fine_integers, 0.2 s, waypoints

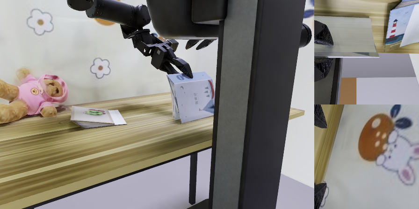R 381 -323 226, 78 25 -57, 29 -96 -3, 92. L 122 -90 131, -81 -25 -53, -54 -1 84, 21. Camera -481 440 240, 81 -53 -24, -55 -83 0
38056,-32343,22580,-26290,-3642,-13653,9240,12205,-9044,13111,16613,-14381,-6535,2058

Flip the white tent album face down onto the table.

38056,-32343,22580,-26290,-3642,-13653,9240,12328,-9005,12975,16627,-14381,-6533,0
